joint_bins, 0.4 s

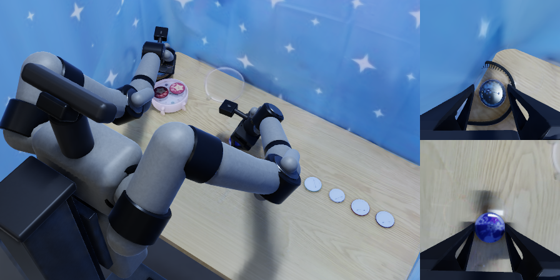R joints -43 28 -58 -77 -1 18 -57, 486 -51 16, -4 43 -90, 100 9 0, 57. L joints -27 -21 45 -64 -32 43 4, 605 342 26, 50 38 -77, 49 -86 -11, 65. Camera -330 -496 1177, 52 35 -78, 56 -83 0

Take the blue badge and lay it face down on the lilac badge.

131 138 132 121 138 115 132 44 151 109 126 64 118 152 69 184
